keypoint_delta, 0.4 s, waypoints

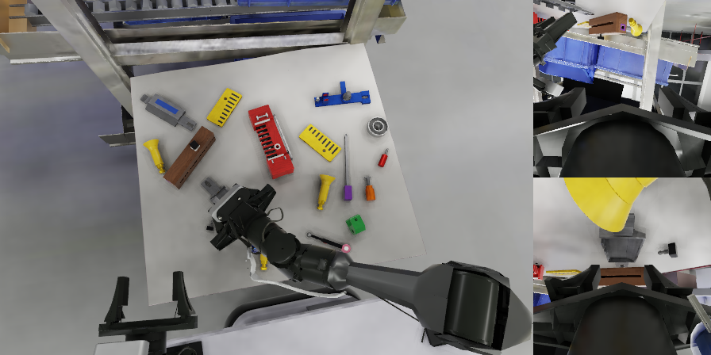R -79 713 148, -56 62 55, -69 1 -72, 60. L -197 619 -13, -8 9 99, -99 8 -9, 85. Camera 750, 1 96 27, 100 -1 0

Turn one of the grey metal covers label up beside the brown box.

R498518506499500498504500505
